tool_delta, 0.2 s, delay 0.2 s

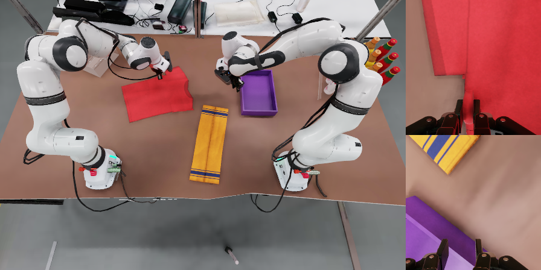R 216 988 691, 22 96 -16, -56 26 79, 37. L -277 1064 838, -3 98 20, 26 21 -94, 11. Camera 1088, 1 93 36, 100 -1 0

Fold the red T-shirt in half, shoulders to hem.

R456499495494503516499 L493516423523498500489
